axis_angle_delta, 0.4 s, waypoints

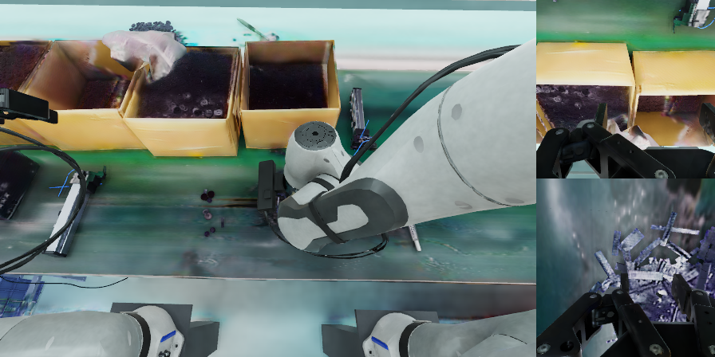R 327 -57 38, 1 0 -100, 100 1 1, 46. L 346 427 380, 46 0 -89, -2 100 -1, 88. Camera 67 13 713, 46 1 -89, 3 -100 0

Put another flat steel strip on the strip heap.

right position: -0.1 0.0 0.6; rotation: 0.45 0.86 0.24 0.2; gripper: 4.3
left position: 0.0 0.0 0.0
